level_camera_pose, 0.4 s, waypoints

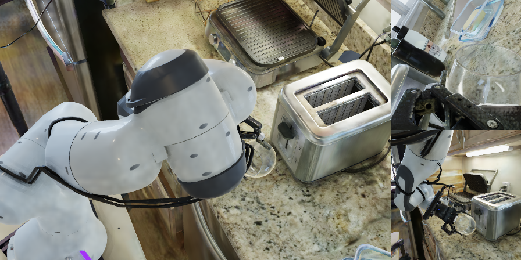R 144 932 607, 77 26 -59, -54 76 -36, 85. Camera 1052, 0 80 60, 100 0 0
R536733402577526441446576464085

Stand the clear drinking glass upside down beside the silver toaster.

R530728410583524450473596502045
